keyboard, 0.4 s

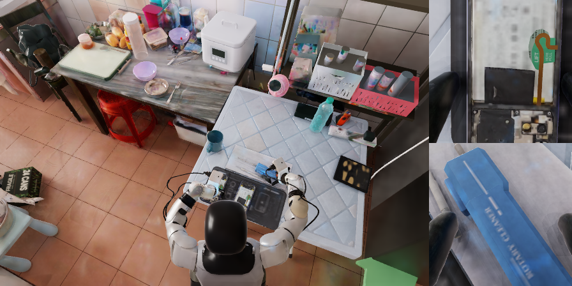R 247 1112 567, -40 66 63, 86 3 51, 82. L -25 1121 486, 16 89 43, 92 2 -39, 82. Camera 1158, -2 83 55, 100 2 0

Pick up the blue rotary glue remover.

R> d3 f3 s2 x55
